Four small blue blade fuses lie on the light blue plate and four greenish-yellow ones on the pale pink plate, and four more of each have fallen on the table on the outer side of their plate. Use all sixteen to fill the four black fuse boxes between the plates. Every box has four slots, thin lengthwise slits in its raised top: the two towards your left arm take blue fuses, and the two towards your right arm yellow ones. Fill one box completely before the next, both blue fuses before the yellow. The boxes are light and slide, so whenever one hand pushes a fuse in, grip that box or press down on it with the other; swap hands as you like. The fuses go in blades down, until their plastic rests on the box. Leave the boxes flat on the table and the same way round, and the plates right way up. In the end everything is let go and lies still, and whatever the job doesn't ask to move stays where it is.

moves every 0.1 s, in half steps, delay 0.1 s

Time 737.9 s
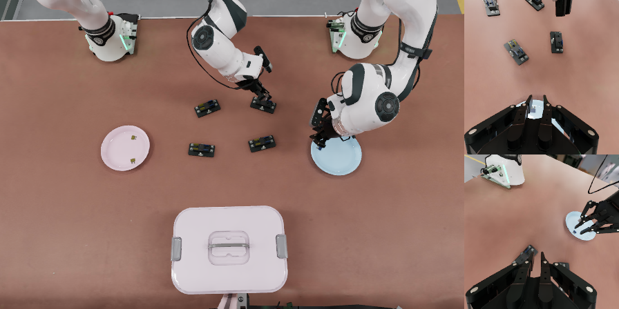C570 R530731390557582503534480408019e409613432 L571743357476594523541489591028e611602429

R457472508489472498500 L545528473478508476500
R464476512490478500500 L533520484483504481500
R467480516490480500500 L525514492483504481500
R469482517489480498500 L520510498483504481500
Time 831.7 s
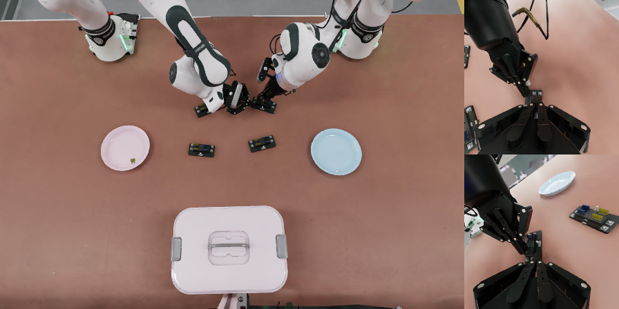C570 R518757396576565505469543415000e419620435 L523754403456588517535499594003e600602436

R498504502 L496500499
R498504502 L496500499
R498504502 L496500499
R498504500 L496500499
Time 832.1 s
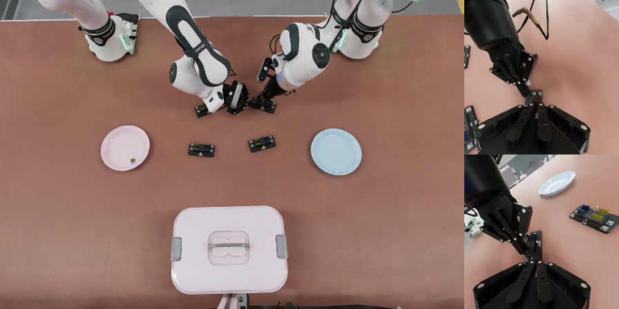C570 R518757396576565505469543415000e419620435 L523754403456588517535499594003e600602435

R498504502 L496500499
R498504502 L498498500500498500522
R498504502 L498494502500498500522
R498504502 L498492502500498500522
R498504502 L498490500500500500510
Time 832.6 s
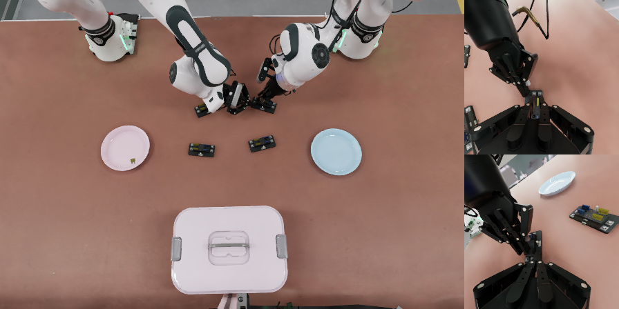C570 R518757396576565505469543415000e419620435 L523754403456588517535499594025e600603435

R498500502 L500480500
R500496502 L500472500
R500488502 L505462503
R500480502 L509452504
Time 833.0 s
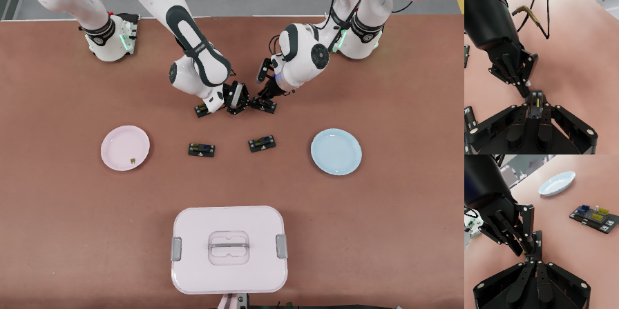C570 R518757396576565505469543415000e419620435 L523754403456588517535499594025e600603435

R489470507 L514436509
R480458511 L519420512
R469444515 L520418516498502502500
R457430520 L524422517498504502500
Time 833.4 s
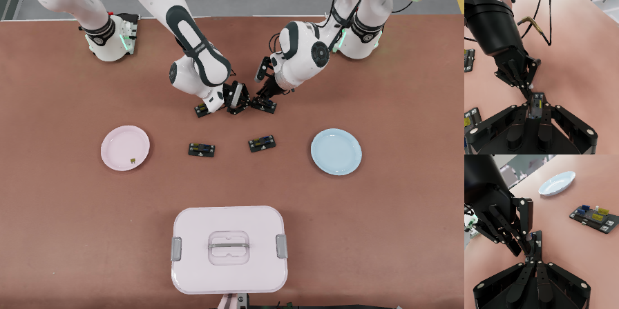C570 R518757396576565505469543415000e418619435 L521749402455588516535501594025e602601438

R451418517 L516422515495510503493
R449408511 L503422512493514506493
R436402498506504507528 L478422503491516506493
R421400487511510514528 L459424499491518506500
